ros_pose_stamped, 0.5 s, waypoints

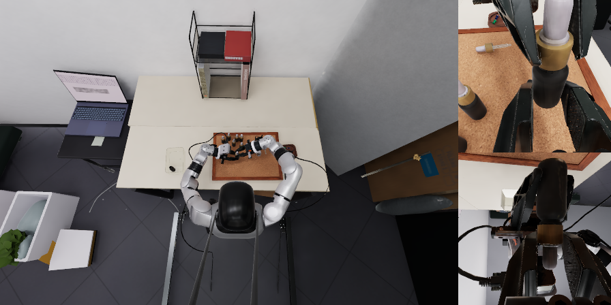R 306 -4 155, -15 83 -54, -98 -18 -1, 19. L 305 -2 108, -7 -93 -37, -100 8 1, 22. Camera -28 23 1045, 36 2 -93, 1 -100 -1
right_pose: {position: {x: 0.3056, y: -0.0040, z: 0.1546}, orientation: {x: -0.675, y: 0.559, z: 0.367, w: 0.311}}
right_gripper: {position: 0.0192}
left_pose: {position: {x: 0.3050, y: -0.0022, z: 0.1076}, orientation: {x: 0.565, y: -0.606, z: 0.379, w: 0.413}}
left_gripper: {position: 0.0216}

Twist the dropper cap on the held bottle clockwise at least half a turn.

right_pose: {position: {x: 0.3002, y: -0.0036, z: 0.1455}, orientation: {x: -0.546, y: 0.687, z: 0.293, w: 0.378}}
right_gripper: {position: 0.0066}
left_pose: {position: {x: 0.3039, y: -0.0020, z: 0.1073}, orientation: {x: 0.565, y: -0.606, z: 0.376, w: 0.415}}
left_gripper: {position: 0.0000}
